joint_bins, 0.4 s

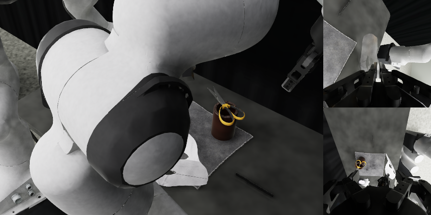R joints -11 -24 -7 -120 14 91 27, 400 -314 467, 0 31 -95, -100 0 0, 85. L joints -39 1 16 -139 -48 112 20, 318 -45 199, -49 -54 -68, -63 -32 71, 5. Camera -252 -496 941, 56 48 -68, 65 -76 0

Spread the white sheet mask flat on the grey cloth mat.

128 128 128 128 128 128 128 255 138 154 139 157 133 111 139 1
